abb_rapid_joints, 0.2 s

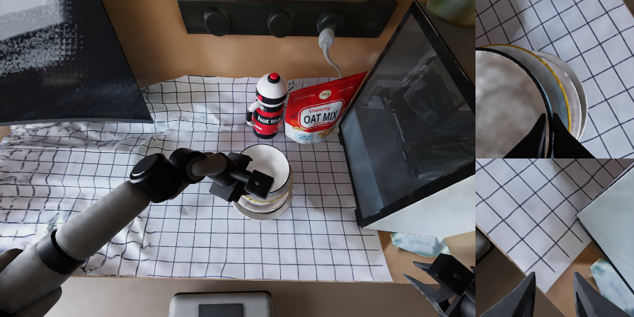R joints -7 116 -59 -109 41 -30 -10, 294 -445 151, 54 28 -79, 67 -72 21, 30. L joints -25 15 -46 -96 -28 12 -73, 475 -125 159, -11 -57 -82, -85 47 -21, 6. Torso joints 668. Base. Camera 287 -94 661, 48 0 -88, -2 -100 -1
T_ROB_R: MoveAbsJ [-7.2,115.9,-58.5,-109.3,41.4,-29.8,-10.5], vmax, fine, tool0;
T_ROB_R: g_MoveTo 30.0;
T_ROB_L: MoveAbsJ [-25.2,15.2,-45.7,-96.4,-28.2,11.9,-72.6], vmax, fine, tool0;
T_ROB_L: g_MoveTo 5.7;
Set_torso [667.8];
Set_base [0.0,0.0,0.0];

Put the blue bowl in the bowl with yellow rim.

T_ROB_R: g_MoveTo 30.7;
T_ROB_L: MoveAbsJ [-25.2,15.1,-45.8,-96.3,-28.4,11.8,-72.6], vmax, fine, tool0;
T_ROB_L: g_MoveTo 0.0;
